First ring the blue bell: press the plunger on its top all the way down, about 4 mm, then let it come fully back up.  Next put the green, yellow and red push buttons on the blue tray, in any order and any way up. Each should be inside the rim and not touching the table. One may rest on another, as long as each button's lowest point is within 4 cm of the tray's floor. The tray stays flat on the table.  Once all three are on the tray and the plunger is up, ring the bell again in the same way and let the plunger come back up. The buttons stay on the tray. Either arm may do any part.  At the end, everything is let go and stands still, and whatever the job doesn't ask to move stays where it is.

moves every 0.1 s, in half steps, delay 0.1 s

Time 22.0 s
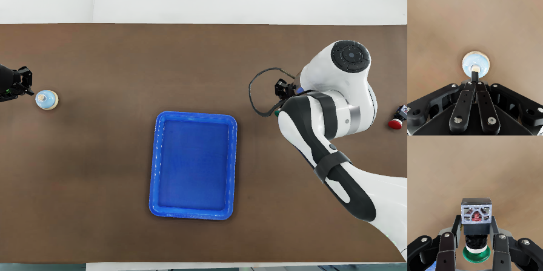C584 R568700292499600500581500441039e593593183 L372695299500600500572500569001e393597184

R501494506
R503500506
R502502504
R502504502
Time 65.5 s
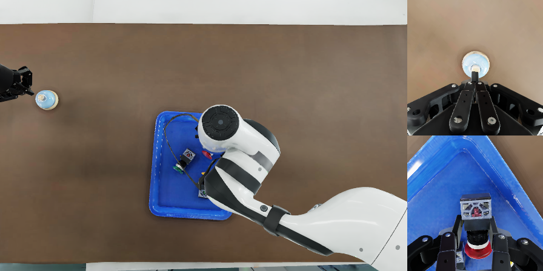C584 R511708260501600497573497431037e595599190 L372695299500600500572500569001e393597184

R483530526506504501490
R483530526506504501490
R483528526508504501490
R483524526508504501526
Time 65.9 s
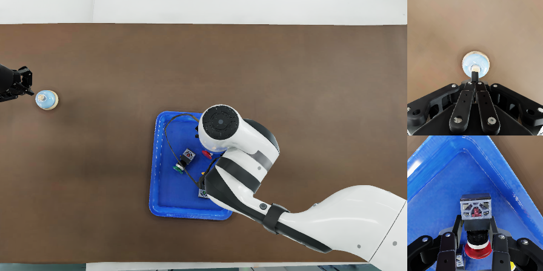C584 R511710260500600497572497431037e595600191 L372695299500600500572500569001e393597184

R483522524508502501526
R483520524506502501526
R485520524506502499520
R485520524506502499508
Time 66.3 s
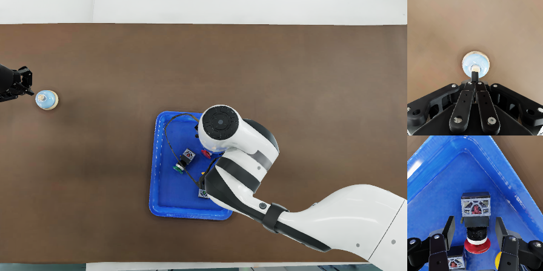C584 R511710260500600497572498431056e595600191 L372695299500600500572500569001e393597184

R484518520
R486512516
R491506511
R497500506
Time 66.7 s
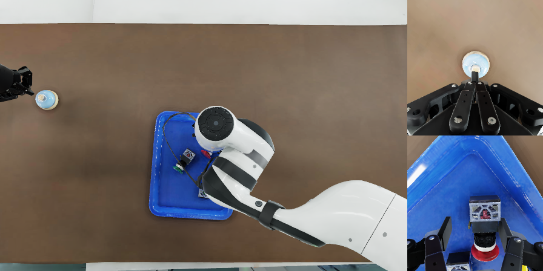C584 R509713263501600499572499430063e594602193 L372695299500600500572500569001e393597184

R502496504
R504494500
R504496498
R503496496
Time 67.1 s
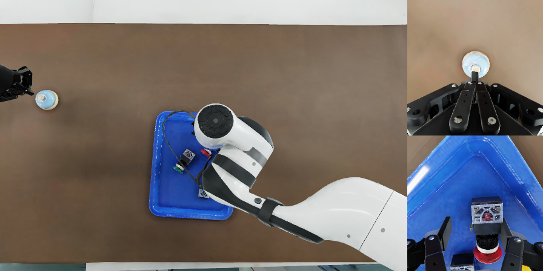C584 R508713264500600499572500430063e594603194 L372695299500600500572500569001e393597184

R503496496
R503496496
R503496496
R503496496
R503496496
R503496496
R504496498
R506496497
R506496497
R504498498
R503500496
R501502496
R501502496
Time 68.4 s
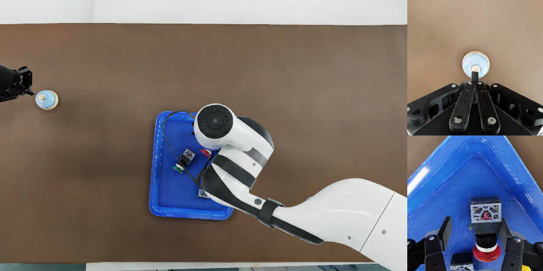C584 R509713264501600500572499430063e594603193 L372695299500600500572500569001e393597184

hold
hold
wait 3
R500472500 L506504497
R500444500 L509510493
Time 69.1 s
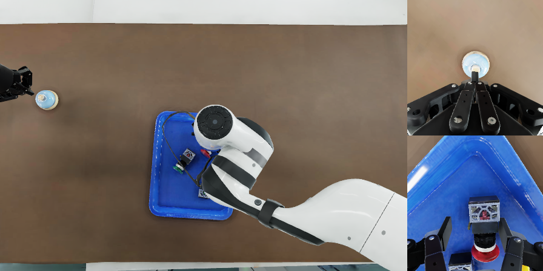C584 R509713263501600500572499430063e594602193 L372695299500600500572500569001e393597184

R504416503500502502524 L509518493
R507400505498502502524 L509528493
R507402505496500502524 L507532493
R515408510496498502511 L507536493
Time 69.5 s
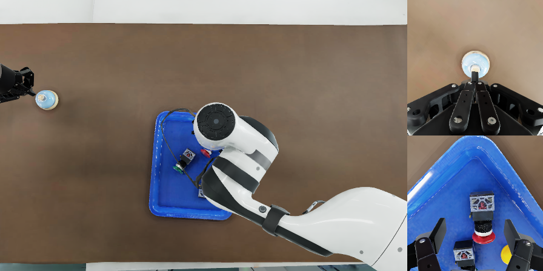C584 R510702264502600502571500430082e595599189 L372696299500600499573501569001e393598185

R522414517495498505500 L505538493
R525424521495498505500 L505536493
R529438525493498507500 L507532493
R527454525493498507500 L507524495
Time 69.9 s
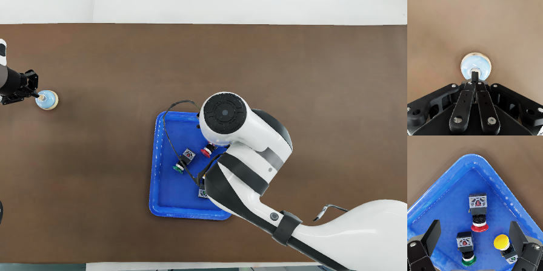C584 R513691266503600503571500429087e596595185 L372701299500600498573501569001e393599186

R523466521493498507500 L507518495
R516474518493498507500 L507514495
R510476513493496507500 L507512493
R505478509495496507500 L507512493
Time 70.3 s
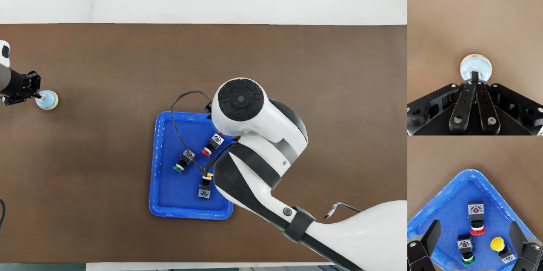C584 R519685270503600503570500429087e597594184 L372704299500600498573501569001e393600187

R505480507495496505500 L507512493
R505480507495498505500 L507512493
R502484504493498505500 L507510493
R498486502495498507500 L507516493
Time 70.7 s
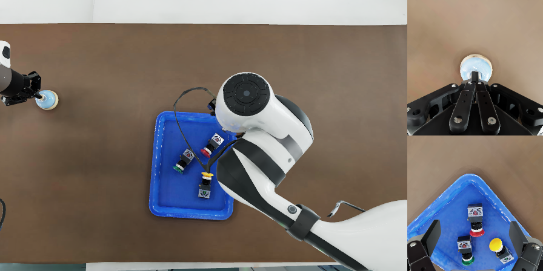C584 R521683272503600503571500429087e598594184 L372704299500600498573501569001e393600187

R496490500495498507500 L507522493
R494492501495496507500 L507520493
R494494499495496507500 L507520493
R494494499495496507500 L507520493
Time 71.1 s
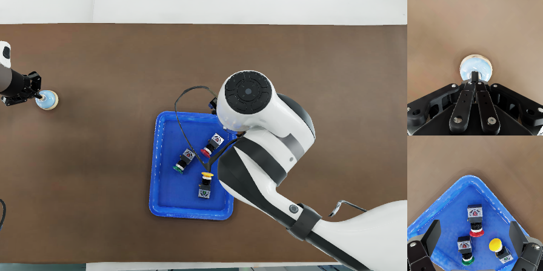C584 R521682272503600502571500429087e598594184 L372704299499600499573501569001e393600187

R494494501495498505500 L507518493
R496496502 L507518493
R496498500 L507516493
R496502500 L507512493
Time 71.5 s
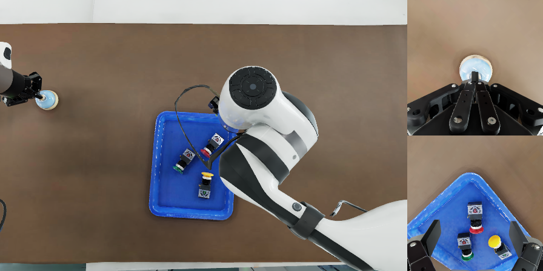C584 R521681272501600501571500430087e598594184 L372705299499600499572501569001e393600187

R496504500 L507512493
R496506500 L507512493
R496504502 L507512493
R496504502 L507512493
R496504502 L507512493
R496504502 L507512493
R496502502 L507512493
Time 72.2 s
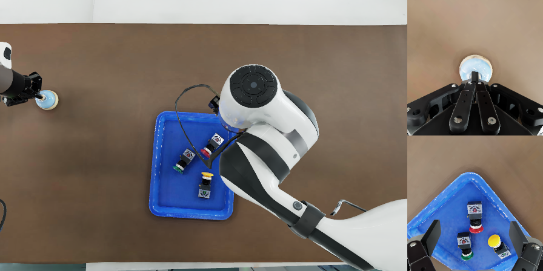C584 R521681272501600500571499430087e598594184 L372705299499600499572501569001e393600187

L507512493
L507512493
L507512493
L507512493
